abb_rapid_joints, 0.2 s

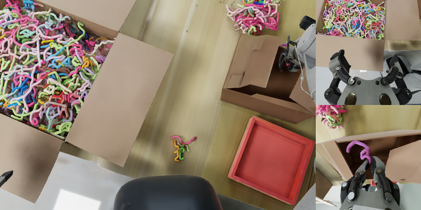R joints 1 -44 7 -50 -2 35 74, 565 -445 189, 18 -6 -98, -50 -87 -4, 6. L joints 122 -65 -164 -129 -3 -40 -82, 247 455 331, 75 -29 -60, -35 -94 2, 121. Camera 186 4 1259, 22 -1 -98, -2 -100 0
T_ROB_R: MoveAbsJ [0.6,-44.5,7.2,-49.8,-1.6,34.7,74.1], vmax, fine, tool0;
T_ROB_R: g_MoveTo 5.9;
T_ROB_L: MoveAbsJ [121.8,-65.0,-164.4,-128.6,-2.9,-39.5,-81.7], vmax, fine, tool0;
T_ROB_L: g_MoveTo 120.6;

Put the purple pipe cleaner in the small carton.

T_ROB_R: MoveAbsJ [-3.6,-45.5,8.5,-47.0,0.3,32.1,70.0], vmax, fine, tool0;
T_ROB_R: g_MoveTo 0.0;
